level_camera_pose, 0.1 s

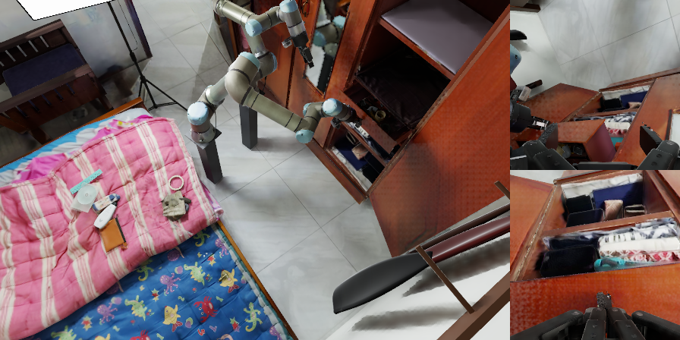R 536 1411 1004, 65 71 27, -39 0 92, 0. L 269 1248 1231, 41 82 -41, -14 50 85, 88. Camera 1888, -1 89 45, 100 1 0
R634853501565571527461500592000 L567812558541582459486550585088

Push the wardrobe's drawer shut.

R645853509565571527461500592000 L567812558541582459486550585087
